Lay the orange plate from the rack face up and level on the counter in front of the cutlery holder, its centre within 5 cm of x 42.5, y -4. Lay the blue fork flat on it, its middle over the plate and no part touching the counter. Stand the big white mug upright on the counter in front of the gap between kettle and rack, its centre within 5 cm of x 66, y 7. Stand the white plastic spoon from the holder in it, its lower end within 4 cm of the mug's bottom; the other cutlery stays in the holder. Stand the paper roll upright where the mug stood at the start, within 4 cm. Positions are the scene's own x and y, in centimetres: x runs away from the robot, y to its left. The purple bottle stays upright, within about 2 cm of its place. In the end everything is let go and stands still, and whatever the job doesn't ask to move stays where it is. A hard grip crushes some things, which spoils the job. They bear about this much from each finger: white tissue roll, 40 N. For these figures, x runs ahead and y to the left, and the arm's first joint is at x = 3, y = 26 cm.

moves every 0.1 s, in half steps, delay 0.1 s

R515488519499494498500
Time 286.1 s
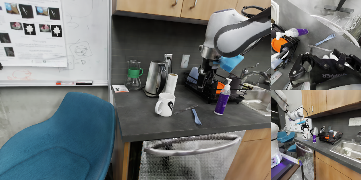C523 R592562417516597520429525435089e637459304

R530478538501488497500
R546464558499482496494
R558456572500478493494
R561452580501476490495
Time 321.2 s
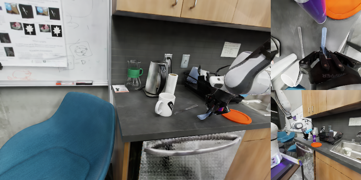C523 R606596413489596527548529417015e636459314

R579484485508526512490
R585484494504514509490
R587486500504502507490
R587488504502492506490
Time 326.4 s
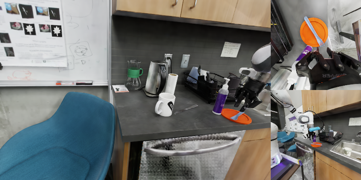C523 R640584413488599511500511401041e648461304

R438468479505556504500
R429470485506556506500
R423470489506558506500
R416472496506558506500
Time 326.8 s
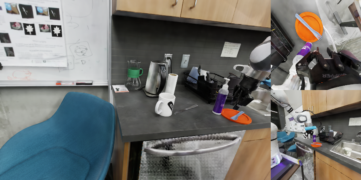C523 R630581411489599513474510404041e647461299

R411472504508556504500
R432480507508544504500
R433482511508542504500
R431482515508544504500
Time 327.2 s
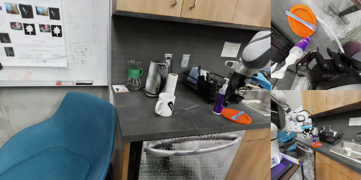C523 R617577411489598515453509412041e645461297

R435482517508540504500
R425482521507542503500
R420482528505544504500
R426484530505540504500
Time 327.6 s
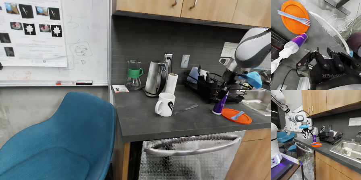C523 R608575412490598518439508421041e642460297

R421486534505540504500
R419486533505542504500
R425488531505540504500
R420488532505542504500
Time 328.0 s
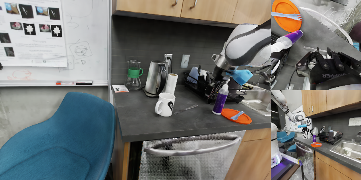C523 R596572414491598520426507434041e639460300

R417488534503544505500
R427488535503540505500
R422488535505540504500
R420488535503542505500
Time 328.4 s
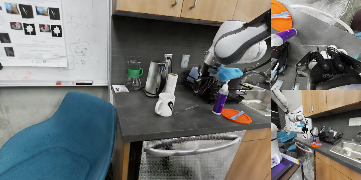C523 R584570416491597522414504449041e634459304

R429490534504540502500
R429496534503538501500
R435502532502536499500
R441506530502534499500
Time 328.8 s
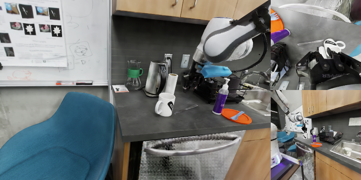C523 R571568419491597523406500465041e630459309

R451508528503530498500
R463512525502524496500
R476516521502520496500
R482518519502516496500
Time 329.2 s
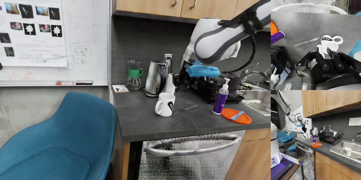C523 R562569421493597524402498478041e627460315

R488516518502512496500
R488514515505510497500
R488514515505510497500
R486512514505510497500
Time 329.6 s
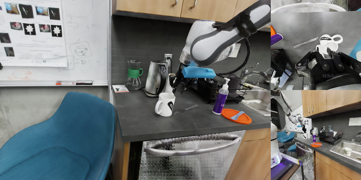C523 R560572422494597523402498483041e625460318

R487512516505510497500
R491508516506506498500
R496506515506504498500
R497502514506504498500
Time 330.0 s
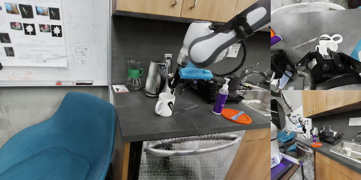C523 R559573422495597523401498485041e624461320

R499500513506504498500
R499500513506502498500
R498500511506502498500
R498502511506502498500
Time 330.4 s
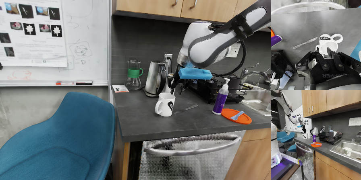C523 R559573423496597524401499486041e624461320

R497502507
R498502504
hold
hold
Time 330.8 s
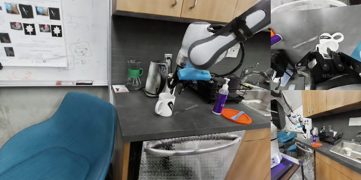C523 R559573424496597525401500487041e624461321

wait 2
R502514503
R502528506
R502546511
R503560512
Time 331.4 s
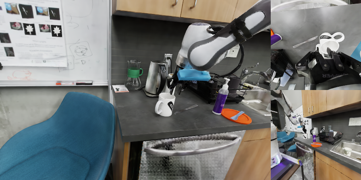C523 R559575425496596526401500487041e623461323

R503564512
R505562511
R504542507
R505524504
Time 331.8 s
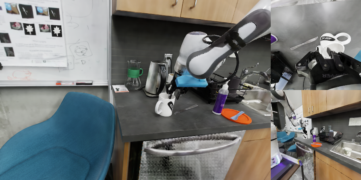C523 R559583427496597526401500487041e622463328

R506508501500500500460
R504498499500500500460
R504496499500500500462
R503496498500500500472
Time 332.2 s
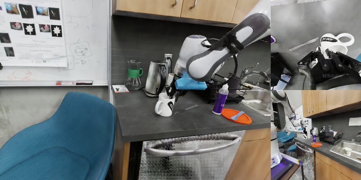C523 R559585427496597525401500487023e621463330

R501496497500500500482
R499496496500500500491
R499498496500500500492
R499498496500500500492
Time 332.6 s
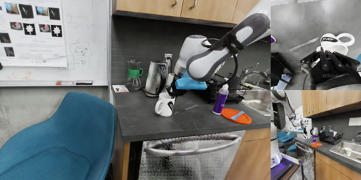C523 R559585427496597525401499487008e621463330

R499498496
R499498496
R499498496
R501498497
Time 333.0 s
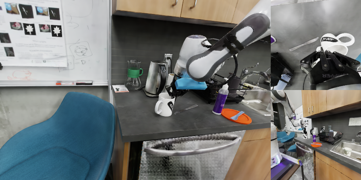C523 R559585427496597525401500487008e621463330

R503496498
R503496498
R503496498
R502498499
R502476496
R502456492
R505438482
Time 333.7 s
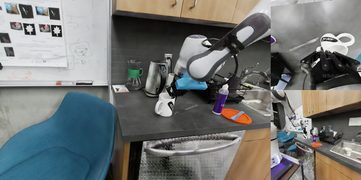C523 R559585427496597526401500487008e622463329

R508426473
R508442476
R507462481
R504482488
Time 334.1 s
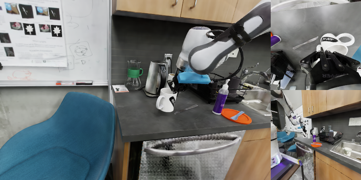C523 R560576425496596527401499488008e623461323

R501494494
hold
hold
R497496502
